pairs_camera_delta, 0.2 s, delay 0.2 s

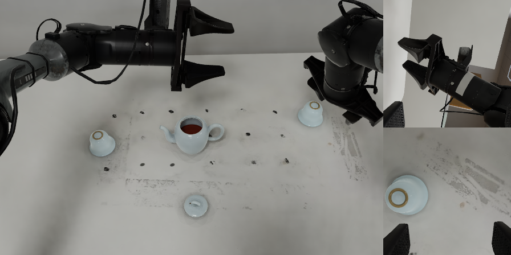R 282 -41 656, 30 38 88, 54 69 -48, 63. L 49 -130 574, 99 0 15, 11 -70 -71, 77. Camera 636, -2 -58 -81

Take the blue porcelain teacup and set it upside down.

R: position x=+0 y=-4 z=-4 rotation rx=+0.6 ry=-0.2 rz=+0.1 grip=+1 | L: position x=+0 y=+0 z=+0 grip=+1
